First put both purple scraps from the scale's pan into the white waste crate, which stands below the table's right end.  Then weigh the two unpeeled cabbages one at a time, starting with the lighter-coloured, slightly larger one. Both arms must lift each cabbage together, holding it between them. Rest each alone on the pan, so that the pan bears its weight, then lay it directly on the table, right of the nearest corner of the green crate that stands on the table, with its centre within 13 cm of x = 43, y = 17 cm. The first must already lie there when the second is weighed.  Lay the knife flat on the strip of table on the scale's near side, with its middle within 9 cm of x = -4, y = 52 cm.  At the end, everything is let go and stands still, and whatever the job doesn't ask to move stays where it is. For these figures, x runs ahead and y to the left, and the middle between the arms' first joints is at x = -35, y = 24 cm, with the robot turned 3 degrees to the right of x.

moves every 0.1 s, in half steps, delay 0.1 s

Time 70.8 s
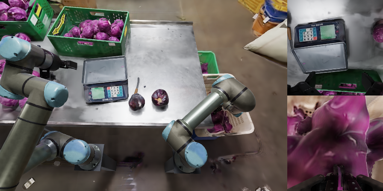C561 R675849394492596472403486480007 L405653379503588548400501504088

hold
hold
R500500498500500500533
R500498498500500500533
R500488500500500500533
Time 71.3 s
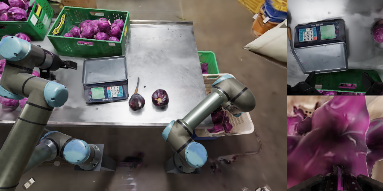C561 R674849393492596472403486480014 L405653379503588548400501504088

R500476500500500500520
R502466502500500500507
R502464502
R502476502
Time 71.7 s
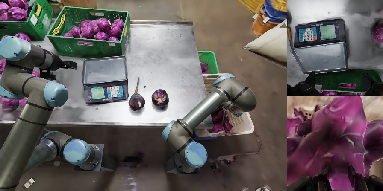C561 R674845393492596472403486480040 L405653379503588548400501504088

R500488502
hold
hold
R507480509
R520430533504500499500
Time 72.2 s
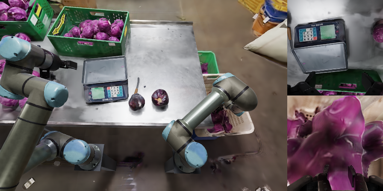C561 R674843393491596472403486480040 L405653379503588548400501504088

R535358564510500497500
R544286591517498494500
R541228599519498495500
R523310566513498496500
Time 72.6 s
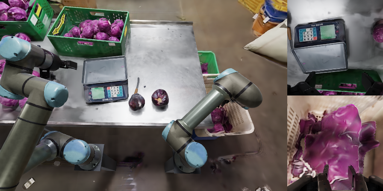C561 R680816404493597478403489479040 L405653379503588548400501504088

R512288560515498496500
R494256556517498494500
R493280550515498496500
R481288536515498496500
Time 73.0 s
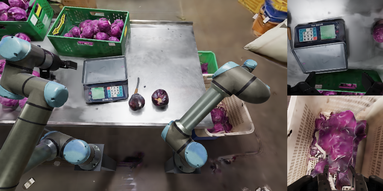C561 R682774416497599488403494477040 L405653379503588548400501504088

R464284523515498496500
R450224523519496495500
R450288509515498496500
R465368503508498497500
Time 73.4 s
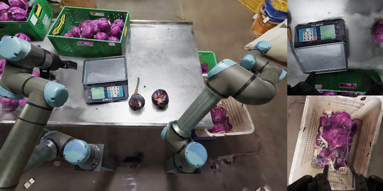C561 R676734420499600497403498476040 L405653379503588548400501504088

R482442501
R494486501
hold
hold
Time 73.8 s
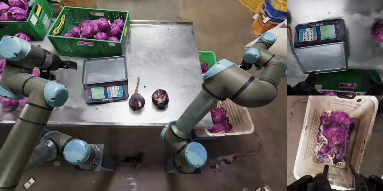C561 R673722420500600500403500475040 L405653379503588548400501504088

hold
R488496510502496500500
R458496537502488500500
R413494573500476500500
R362494608500464500500
R312494631500454500500
R262494642500444500500
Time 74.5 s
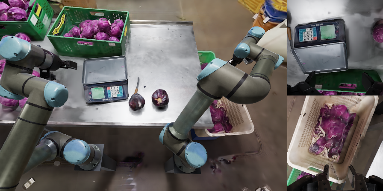C561 R655720434500600500408500460040 L405653379503588548400501504088

R217492642500436500500
R306496588498456500500
R285496575500454502500
R236494568500444502500
